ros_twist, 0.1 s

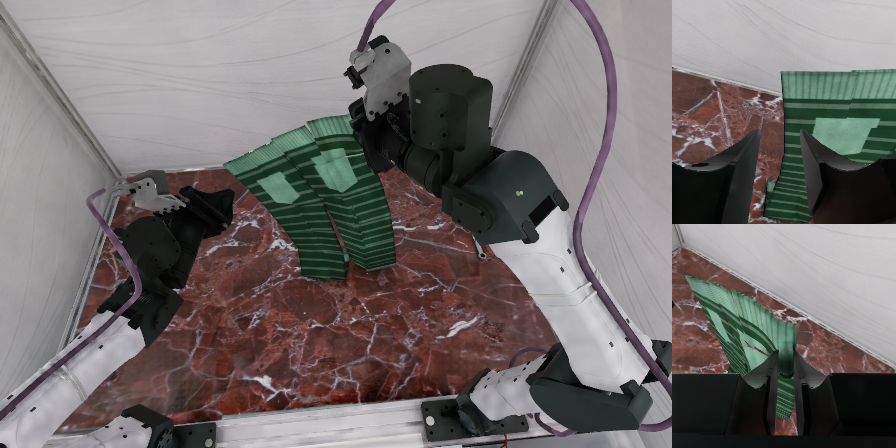R 332 -103 483, 88 42 -23, 47 -86 22, 12. L 375 155 313, 98 -19 1, -17 -85 50, 34. Camera -89 -33 854, 57 -4 -82, -9 -100 -1

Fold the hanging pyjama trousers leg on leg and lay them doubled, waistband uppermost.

right_twist: {linear: {x: 0.000, y: 0.000, z: 0.000}, angular: {x: 0.00, y: 0.00, z: 0.00}}
right_gripper: {position: 0.000}
left_twist: {linear: {x: 0.066, y: -0.023, z: 0.014}, angular: {x: 0.04, y: 0.07, z: -0.01}}
left_gripper: {position: 0.029}
